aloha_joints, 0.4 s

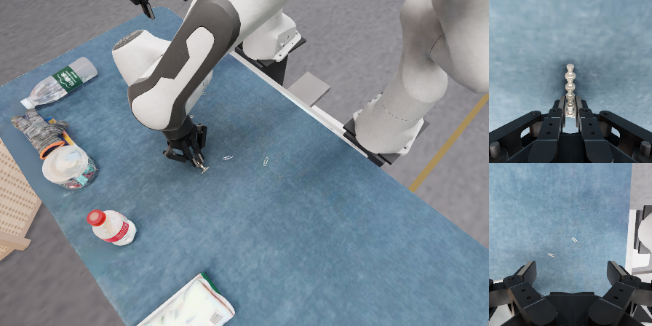R joints 0 -40 -1 -155 0 112 46, 321 -253 285, -5 1 -100, -100 2 5, 85. L joints -20 32 -18 -115 33 127 -19, 460 -30 27, -2 36 -93, -100 -6 0, 11. Camera 590 308 661, -31 -34 -89, -74 67 0
[-0.348, 0.566, -0.306, -2.003, 0.569, 2.214, -0.328, 0.13, 0.003, -0.691, -0.018, -2.697, -0.002, 1.956, 0.797, 1.00]

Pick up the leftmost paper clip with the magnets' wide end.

[-0.347, 0.570, -0.303, -2.001, 0.571, 2.199, -0.331, 0.01, 0.003, -0.691, -0.018, -2.697, -0.002, 1.956, 0.797, 1.00]
